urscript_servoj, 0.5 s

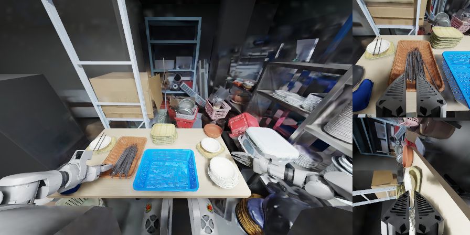R joints -87 -59 2 -63 109 -57 35, 317 -374 94, 69 63 -35, -27 -23 -94, 14. L joints 139 44 -49 -139 -70 43 13, 213 426 131, 65 -1 -76, -1 -100 0, 32. Base. Camera -114 24 683, 84 0 -55, 0 -100 0
servoj([-1.5226, -1.0350, 0.0411, -1.1005, 1.9069, -0.9958, 0.6052]) # right
rq_move(224) # right
servoj([2.4203, 0.7710, -0.8473, -2.4191, -1.2261, 0.7576, 0.2220]) # left
rq_move(187) # left
set_base([0.000, 0.000, 0.0000])

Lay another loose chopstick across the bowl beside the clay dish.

rq_move(220) # right
servoj([2.4517, 0.7594, -0.8030, -2.4664, -1.1992, 0.7566, 0.2417]) # left
rq_move(180) # left
set_base([0.000, 0.000, -0.0002])
